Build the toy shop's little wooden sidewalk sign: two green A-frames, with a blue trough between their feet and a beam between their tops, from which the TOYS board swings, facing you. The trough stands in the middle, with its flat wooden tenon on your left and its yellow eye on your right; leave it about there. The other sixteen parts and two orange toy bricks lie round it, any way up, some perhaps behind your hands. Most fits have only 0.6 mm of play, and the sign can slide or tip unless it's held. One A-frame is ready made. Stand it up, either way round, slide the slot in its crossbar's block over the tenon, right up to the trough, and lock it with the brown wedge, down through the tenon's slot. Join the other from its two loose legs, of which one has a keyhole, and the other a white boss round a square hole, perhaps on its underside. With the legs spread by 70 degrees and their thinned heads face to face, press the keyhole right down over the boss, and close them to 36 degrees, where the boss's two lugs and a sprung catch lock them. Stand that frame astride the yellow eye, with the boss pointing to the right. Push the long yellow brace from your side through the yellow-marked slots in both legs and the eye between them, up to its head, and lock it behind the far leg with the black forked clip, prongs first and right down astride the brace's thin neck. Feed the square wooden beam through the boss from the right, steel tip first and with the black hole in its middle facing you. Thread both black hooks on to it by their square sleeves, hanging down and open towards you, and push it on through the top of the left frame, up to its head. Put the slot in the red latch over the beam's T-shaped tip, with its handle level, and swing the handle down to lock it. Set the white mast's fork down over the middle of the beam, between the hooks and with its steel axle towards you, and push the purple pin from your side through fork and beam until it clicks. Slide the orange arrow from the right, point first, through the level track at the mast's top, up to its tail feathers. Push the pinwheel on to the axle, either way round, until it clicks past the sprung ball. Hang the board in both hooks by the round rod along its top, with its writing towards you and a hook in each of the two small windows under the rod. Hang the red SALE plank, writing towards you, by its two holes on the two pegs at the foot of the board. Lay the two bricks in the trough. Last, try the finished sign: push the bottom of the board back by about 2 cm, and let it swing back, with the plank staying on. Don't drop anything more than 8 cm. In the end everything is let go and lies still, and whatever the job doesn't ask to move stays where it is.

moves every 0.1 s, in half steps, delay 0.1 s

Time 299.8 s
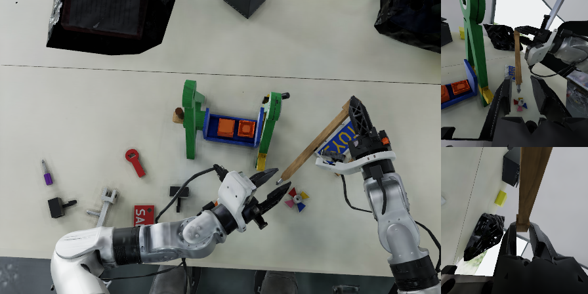C577 R556671305482512598456410503018e576665214 L527680274581516557559469426028e444672240

L520510520
L511506515
L509504513
L511502513
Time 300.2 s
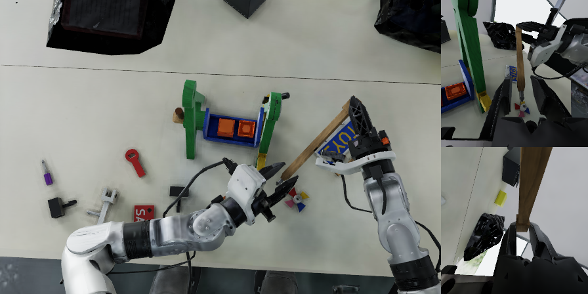C577 R556671305482512598456410503018e576665214 L530682276580517557560469426028e448673242

L515500515
L515500515
L513500515
L509500511
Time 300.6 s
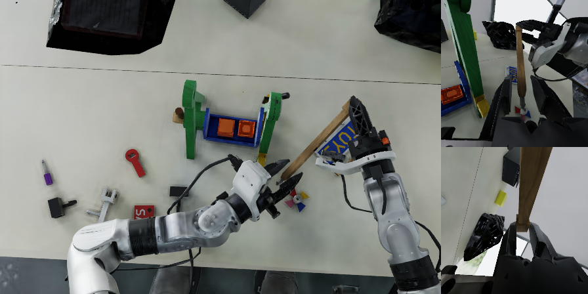C577 R556671305482512598456410503018e576665214 L533683278580518557560469426028e450673242

L505498510
L503496506
L503496506
L502494504
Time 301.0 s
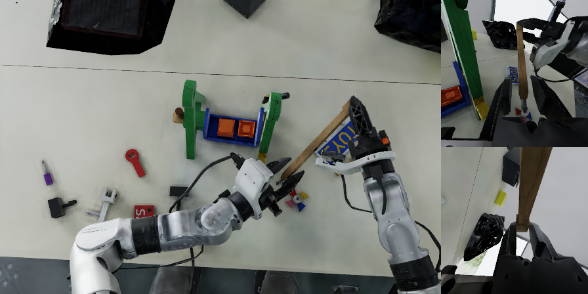C577 R556671305482512598456410503018e576665214 L533683279580518557560469426028e451674243

L502494504
L500496504
hold
hold
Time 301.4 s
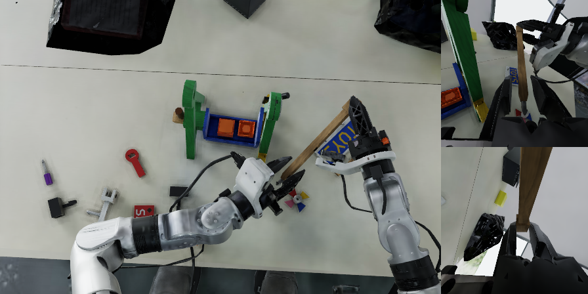C577 R556671305482512598456410503018e576665214 L534683279580517557560469426028e451673243

L500498502500500500471
L500498500500500500471
L500500500500500500484
L500500500500500500488
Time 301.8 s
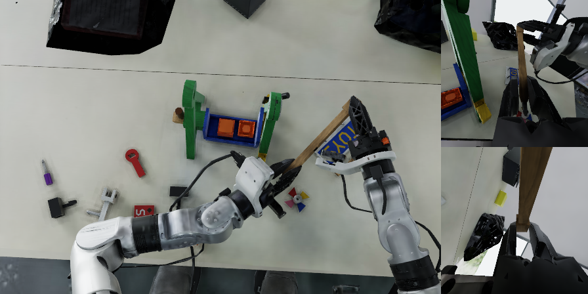C577 R556671305482512598456410503018e576665214 L534683279580517557560469426011e451673243

L500500500500500500489
L500500498500502500489
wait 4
R500500500500500500514
R500500500500500500513
R500500502500500500511
hold
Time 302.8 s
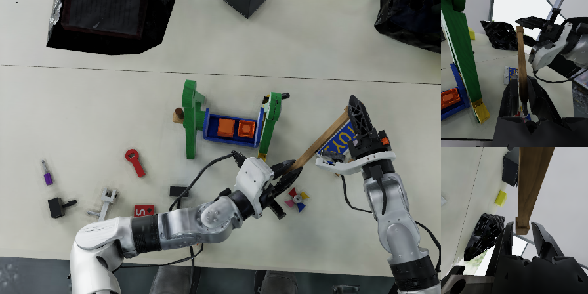C577 R556672305482512598456410503029e576665214 L534683279581517556558469425011e451673243

hold
hold
hold
hold
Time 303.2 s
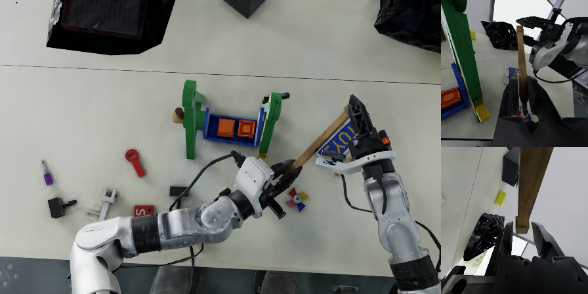C577 R556671305482512598456410503029e577665214 L534683279581517556559469425011e451673243

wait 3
R514492479
R533484459
R541472444
R539462446504496502500
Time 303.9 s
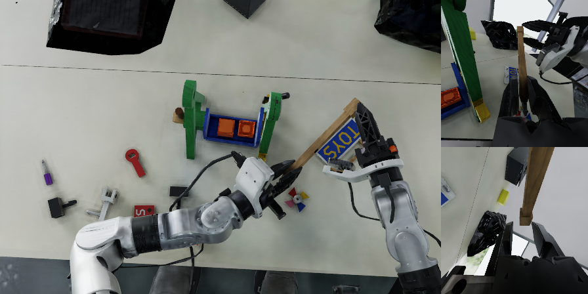C577 R560672300483514598455411505029e578662210 L534683279581518556559469425011e451673243

R518480436506476501500
R502500426508458499500
R487518415505446512500 L468496499514512505490
R482524411500442524500 L433494496527524508490
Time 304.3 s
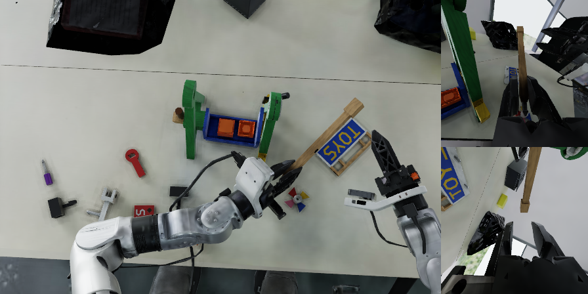C577 R563672288468512594455411497029e582654200 L533683279581517556559470425011e450672243

R479528418493446539500 L432498484533536515490
R477536424488452547500 L459502467530542519490
R485534449487472533500 L475508462524544526490
R495526470487488517500 L471514464523542530490
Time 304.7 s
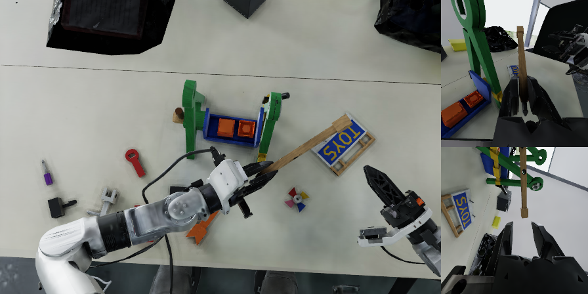C577 R559675274439503579478403486029e582652199 L523682277589516542544490411011e439666242

R503514488492498503500 L482516474517538533490
R504508496 L493516485515534533490
R506506497 L499512494508522525490
R506506497 L494516503504512520490
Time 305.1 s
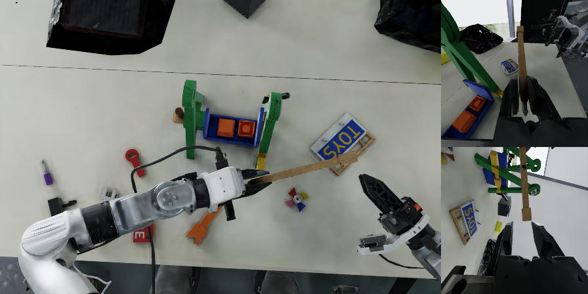C577 R558677272436502577483402488029e582653200 L521682273593527523522508403011e436659243

R504504498 L490514505501502512490
L491510507
L493508507
L494504505
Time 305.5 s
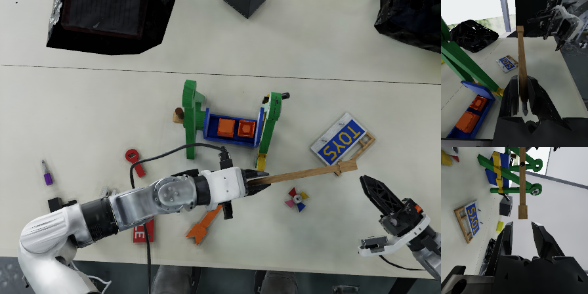C577 R559677272436504577482402490029e582653199 L521683272592533520517511402011e437657244

L495504507
L494504505
L496502504
L498502504
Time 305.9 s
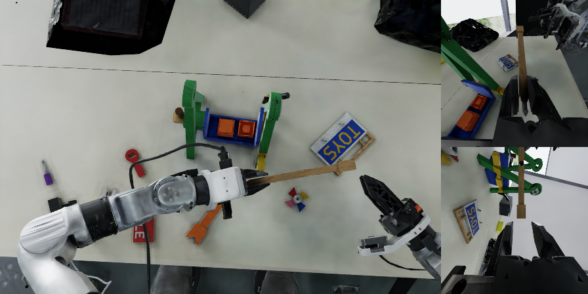C577 R559677272436503577483402490029e582653199 L520684273592534520518511402011e437657244

hold
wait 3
R491502511502500502500
R482504520
R476506524
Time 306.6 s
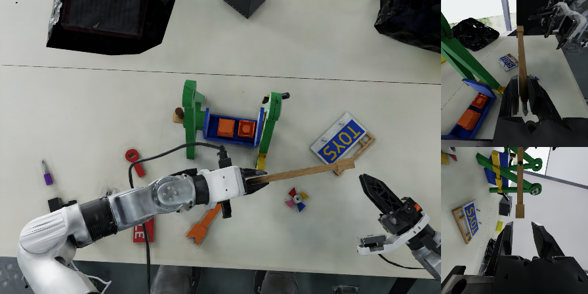C577 R558677273437502577483402489029e582654200 L520684273592534521518511402011e437657244

R478508520
R479506518500502502500
R487504511
R489502509
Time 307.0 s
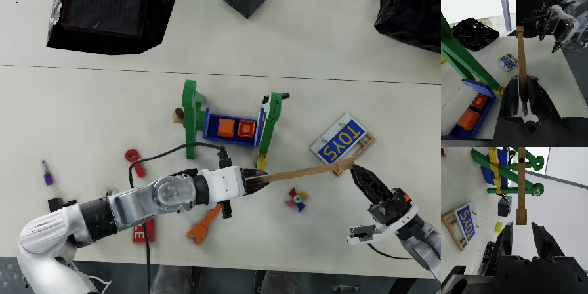C577 R554678277437502578483402489029e581657202 L520684273592534521518511402011e437657244

R489500511
R485500513
R485500513
R485500513
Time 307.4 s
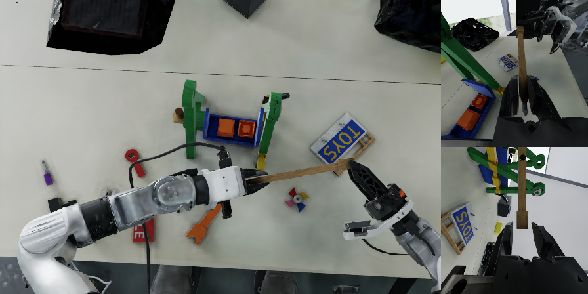C577 R553678279437502578483402489029e581658203 L520684273592534521518511402011e437657244

R489500507
R492500503
R496500500
hold
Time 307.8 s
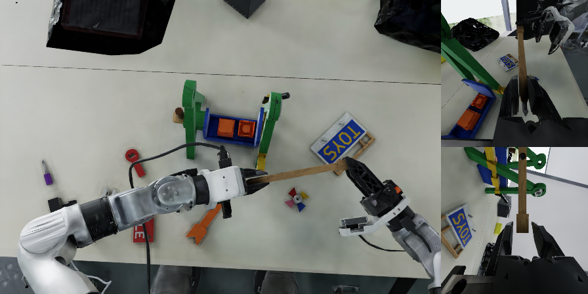C577 R552678280437502578483402489029e581659204 L520684273592534521518511402011e437657244

hold
hold
R498500500500498500470
R498500500500498500470
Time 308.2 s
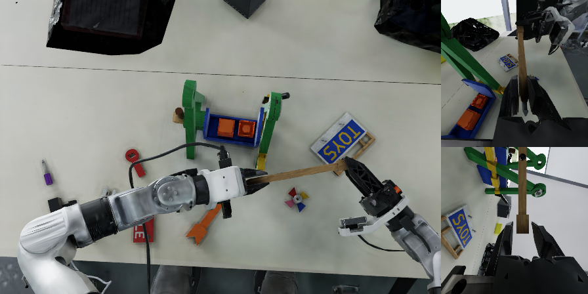C577 R551678280437502578483402489023e580659204 L520684273592534521518511402011e437657244

R500500500500500500483
R500500500500500500483
R500500500500500500483
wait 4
L498500500500500498514
L498500500500500498513
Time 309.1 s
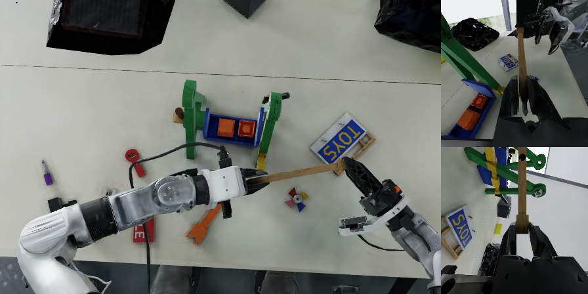C577 R551678280437502578484402489018e580659204 L520684273592534521518511402012e437657244

L498498502500500500510
hold
hold
hold
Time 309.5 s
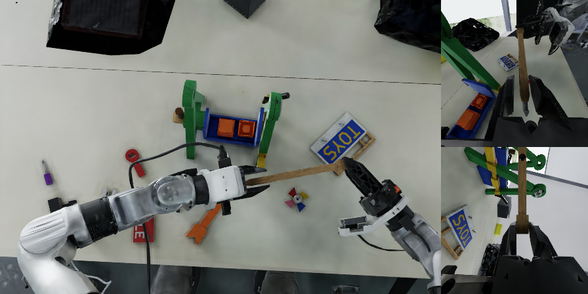C577 R551678280437502577484402489018e580659204 L520684273592533521518511402022e436657244

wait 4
L486480495
L473462490
L464446483
L466442479
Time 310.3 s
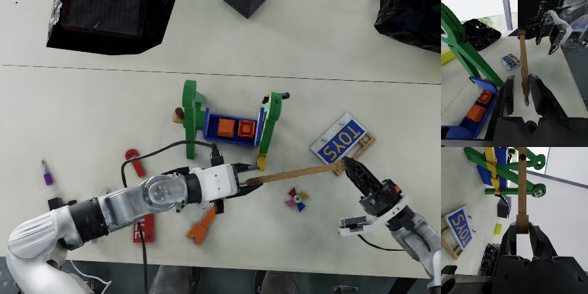C577 R551678280437502578484402489018e580659204 L516680273591534522519512403022e434654243

L480462484
L495482488
R541480514493514507490 L503496494
R583458529485530513490 L502500496
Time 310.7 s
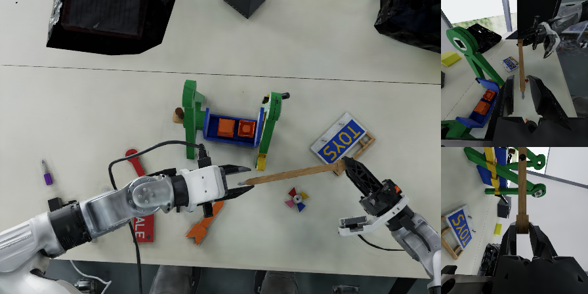C577 R552678280438502578483402489018e581658204 L512674271592534521519511402022e430649240

R612436538486538521490
R616430540488540527490
R592442540492532527490
R568456538494526525490
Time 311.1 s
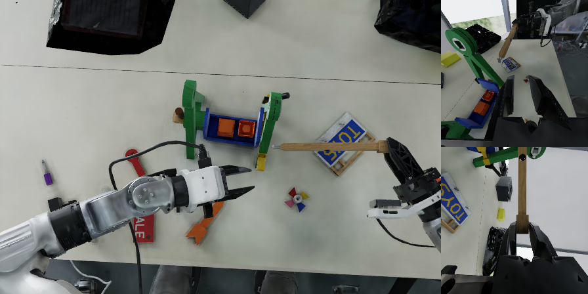C577 R569668287455504589492400500018e582654206 L513674271592534521518511402022e430649240

R522478540495514516490 L503504516497490486517
R487498539495508508490 L503506532496480474517
R482504528 L505512556495468462510
R491502511 L506516566496460458500
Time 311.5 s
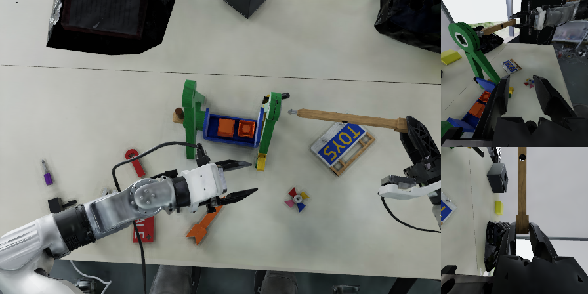C577 R572664294462502593500400503018e581654210 L514675273593525526525505403037e431653240

R498500502 L508518568492456459500
L504516568493452461500
L501514562491456467500
L499516554489458471500
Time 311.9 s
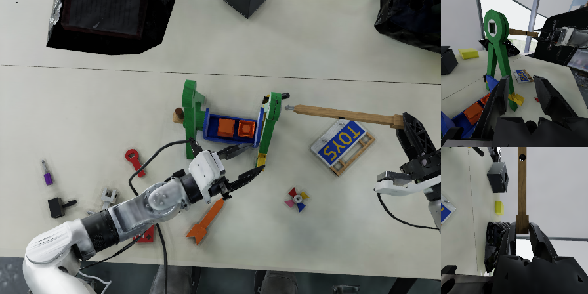C577 R571664295463503593500400503018e581655210 L516679284588505548548489413037e437666239

L497512538492470481500
L498508524495480488500
L497504512500490496500
hold
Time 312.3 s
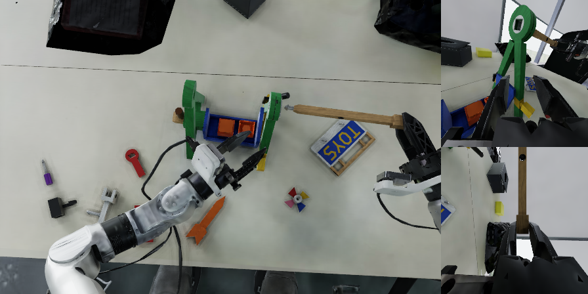C577 R571664295463502593501400503018e581655210 L516681290578498563561478424037e442672238

hold
hold
L502500496
L502502496
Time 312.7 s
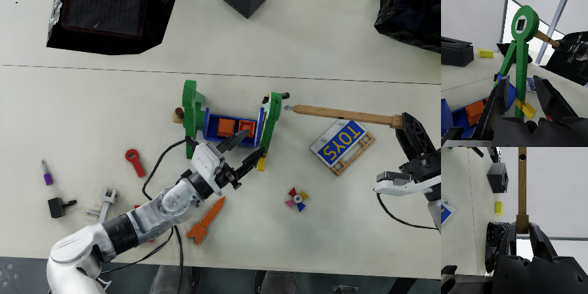C577 R571664295463502593501400503018e581655210 L516681290577498564562478425037e442672238

L502502496
hold
hold
hold
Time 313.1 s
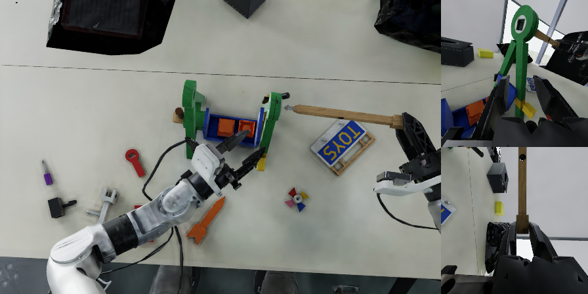C577 R571664295463502593501400503018e581655210 L516682290577498564562478425037e442673238

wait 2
L513498509
L524498518502502502500
L528502526
L522506526
L518504523
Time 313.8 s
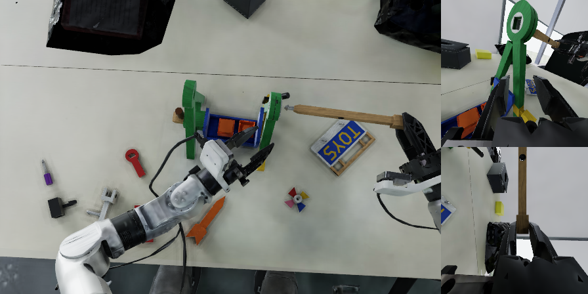C577 R571664295463502593501400503018e581655210 L520681292578497563561479423037e445673240

L509502515
L507500513
L507498513
L511498515
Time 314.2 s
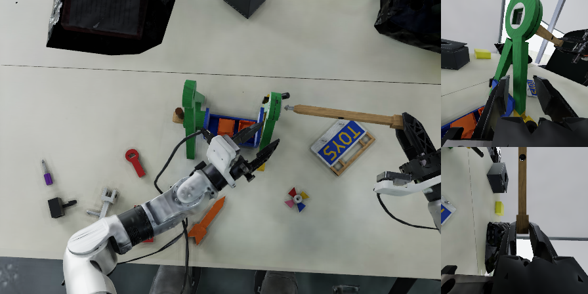C577 R571664295463502593501400503018e581655210 L522682294578498563561480423037e448674241

L512498517
L512496517
L505496516
L501498510
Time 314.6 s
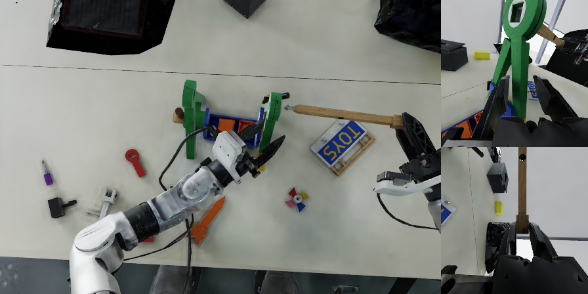C577 R571664295463502593501400503018e581655210 L525682296578498563561480423037e451674242

L499498508
L501496506
L501496506
L501496506
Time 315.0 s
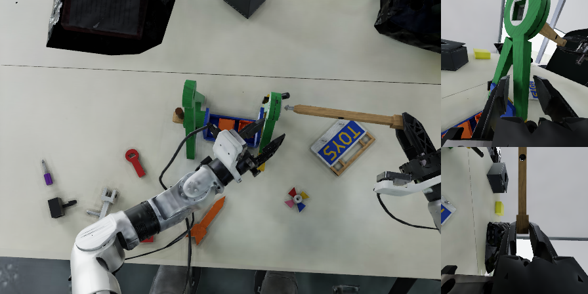C577 R571664295463502593501400503018e581655210 L525682296578498563561480424037e451674243

L500498504
hold
L500498500500500500462
L500498500500500500462
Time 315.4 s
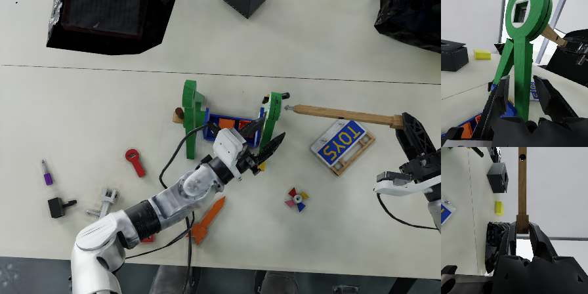C577 R571664295463502593501400503018e581655210 L525682297578498563561480424031e451673243

L500498500500500500475
L500498500500500500479
L500498500500500500479
L500498500502500500479
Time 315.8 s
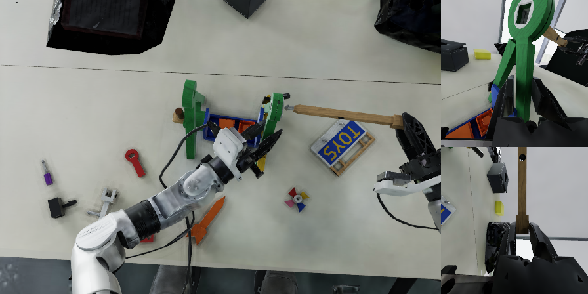C577 R571664295463502593501400503018e581655210 L525682297578498563561480424021e451673243

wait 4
L496500502500502498490
L494500503
L494500503
L494500505
L494500505
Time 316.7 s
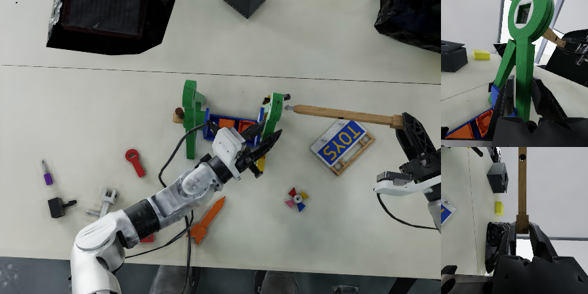C577 R571664295463502593501400503018e581655210 L525681297579498562560480423021e451673243

L496500502
L496500502
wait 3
R500498498
R497496494500504498490
R495496494
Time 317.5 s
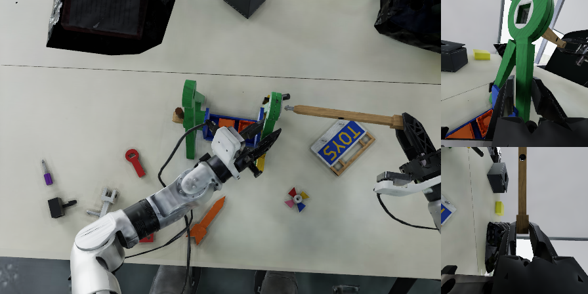C577 R571665295463503593501400504018e581655210 L524681297579498562560479423021e451673243

R494492499
R494490503
R494496503
R490496503
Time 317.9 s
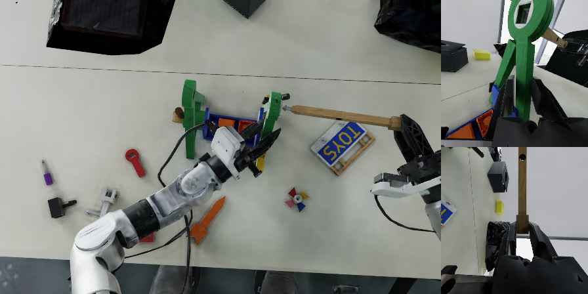C577 R570664294464503593500400503018e582654208 L524681297579498562560480423021e451673243

R486498503
R488498501
R486498501
R484498501
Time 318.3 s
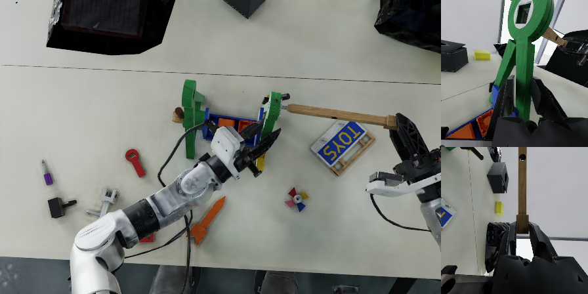C577 R568664295464503593500400503018e582654208 L524681297578498562560479423021e451673243

R486500503
R486500503
R486500503
R486500501
